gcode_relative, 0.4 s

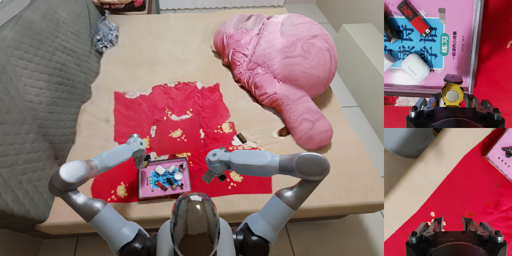R 341 -151 175, 12 -12 -99, 71 71 0, 34. L 502 262 83, 18 2 -98, -11 99 0, 42. Camera -104 18 1322, 56 -4 -83, -6 -100 0

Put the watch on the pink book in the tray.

T1 G91 G1 X0.0 Y0.0 Z0.0 A0.0 B0.0 C0.0 S34.3
T2 G91 G1 X-52.5 Y-10.6 Z-41.7 A0.1 B0.1 C-1.5 S0.0
